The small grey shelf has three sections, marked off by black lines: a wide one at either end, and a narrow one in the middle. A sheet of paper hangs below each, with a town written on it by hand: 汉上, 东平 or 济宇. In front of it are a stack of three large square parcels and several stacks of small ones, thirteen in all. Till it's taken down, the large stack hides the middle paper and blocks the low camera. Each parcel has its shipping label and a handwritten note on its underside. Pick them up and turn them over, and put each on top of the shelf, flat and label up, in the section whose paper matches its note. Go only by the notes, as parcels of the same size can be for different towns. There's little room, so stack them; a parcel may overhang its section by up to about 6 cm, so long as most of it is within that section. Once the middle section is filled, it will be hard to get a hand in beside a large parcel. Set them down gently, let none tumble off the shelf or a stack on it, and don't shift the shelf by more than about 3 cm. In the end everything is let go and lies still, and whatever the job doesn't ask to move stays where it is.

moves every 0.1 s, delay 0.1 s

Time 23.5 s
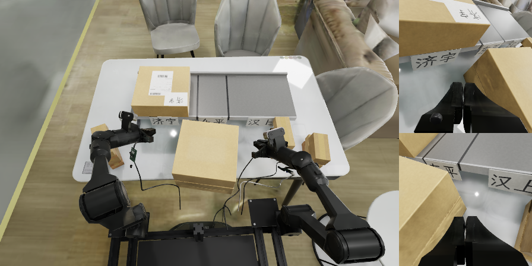C560 R554698351456562565588517543000 L452692364561558554578466448000

R474525475500482495500 L526530480507519507500
R477524477499484496500 L523527482506517506500
R481524480497486496500 L519524484504514504500
R486523486494490497500 L512518490501509501500
R488523487493492498500 L510517492500508500500
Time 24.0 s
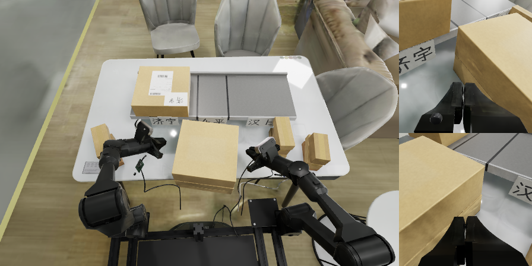C560 R546699344447556563578504562000 L462698356566558548567485427000

R489524487493493498500 L509517492499507500500
R489524486493492498500 L509517491499507500500
R490524487493493498500 L508516492498507500500
R491524488492493498500 L508515492497506499500
R491524488492494499500 L508515493497506499500
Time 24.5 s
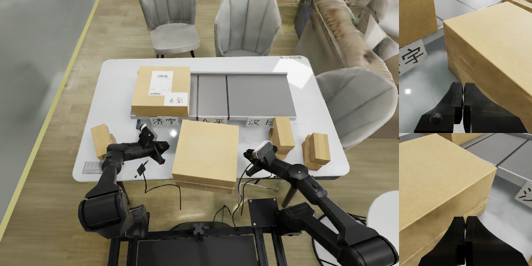C560 R544699341444555562573499568000 L465701353567559546561492421000

R490523488492494499500 L508515492497506499500
R490523487492493499500 L507515493497506499500
R491523489491494499500 L506514495496504498500
R492523491490495499500 L504512496495503497500
R493522491489496500500 L503511497494502497500
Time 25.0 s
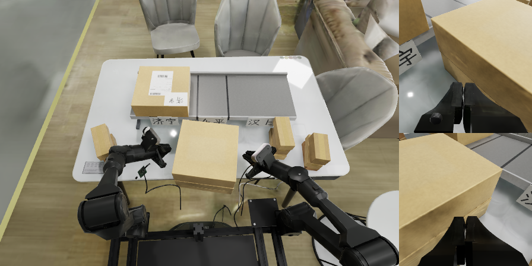C560 R543699340442553562571495570000 L467702351567559545557496418000

R493522491489497500500 L503511498494502497500
R493522492489497500500 L503511498494502497500
R493523492489497499500 L503511498494502497500
R495520493490497500500 L502510498494502497500
R496516494491498500500 L502507498495502497500
